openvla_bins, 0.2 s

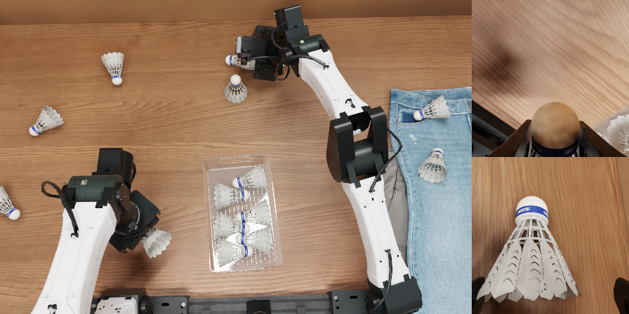R 45 -263 1046, -52 -15 84, 7 -99 -14, 82. L -188 150 824, 11 39 92, 64 -73 23, 30. Camera 939, -1 -34 -94

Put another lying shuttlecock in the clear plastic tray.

128 128 128 129 129 128 213 173 125 121 128 142 164 76
